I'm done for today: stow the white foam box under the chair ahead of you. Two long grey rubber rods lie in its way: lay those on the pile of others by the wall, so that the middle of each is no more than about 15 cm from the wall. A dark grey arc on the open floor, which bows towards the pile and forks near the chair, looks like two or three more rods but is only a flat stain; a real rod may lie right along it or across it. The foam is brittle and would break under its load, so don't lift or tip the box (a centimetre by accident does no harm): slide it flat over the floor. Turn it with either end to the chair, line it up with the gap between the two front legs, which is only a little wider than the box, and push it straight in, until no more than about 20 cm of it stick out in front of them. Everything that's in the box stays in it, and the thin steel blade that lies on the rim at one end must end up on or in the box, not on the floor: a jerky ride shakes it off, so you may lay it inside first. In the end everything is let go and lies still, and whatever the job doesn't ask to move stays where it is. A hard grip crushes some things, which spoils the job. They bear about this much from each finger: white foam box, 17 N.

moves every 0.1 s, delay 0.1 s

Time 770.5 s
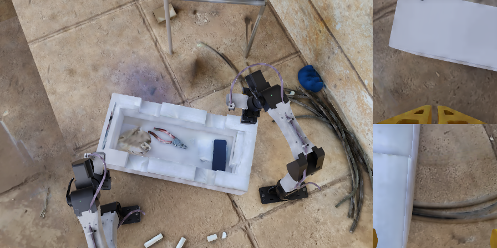C573 R551824365472595512507489599080 L421823299499590544600500502003

R452507498494506507500 L505522499
R452506497494506507500 L504523499
R452506498494506506500 L504523500
R454506498494506506500 L504523500
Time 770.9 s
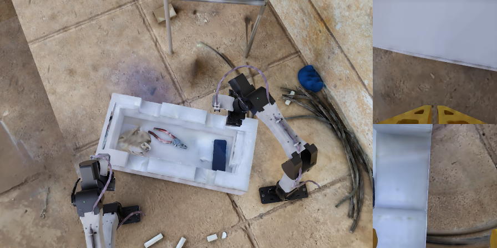C573 R537824362468594511511492599080 L424830300500590544600500500003

R467507500494505505500 L502516499499497500500
R470507500494505504500 L501514499500497500500
R471507501495504504500 L501513501
R470507500496503504500 L502514500
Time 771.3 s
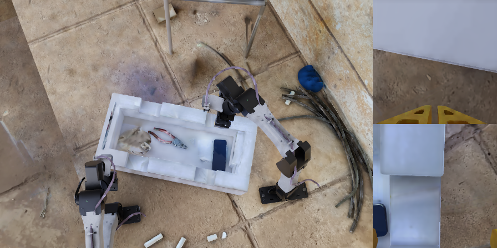C573 R527824361465593510515495599080 L425835300500590544600499501003

R476508500496502503500 L501511500
R479508502496502503500 L500509499
R481508503496502502500 L500508500
R481508502496501502500 L500508500
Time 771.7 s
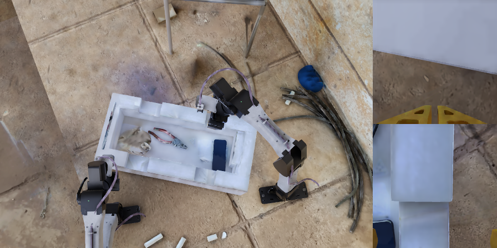C573 R522824360463592510518497598080 L426838300500590544600499502003

R482508501497501502500 L500508500
R483509501497500502500 L500507499
R483508502497500502500 L500507499
R483509502497500502500 L500507500
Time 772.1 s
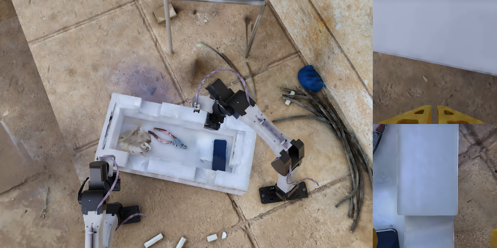C573 R518824359462592509519498598080 L426839300500590544600499502003

R486509503497500502500 L500506500
R488509503497500501500 L499505500
R490508503497500501500 L499503500
R491509503 L499503500
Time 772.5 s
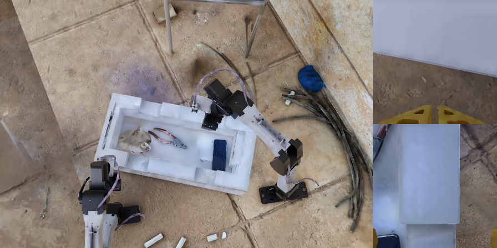C573 R517824359461592509519498598080 L427840300500590544600499502003

R492509502497500501500 L499503500
R492509502 L499503500
R493508502 L499502499
R495504501
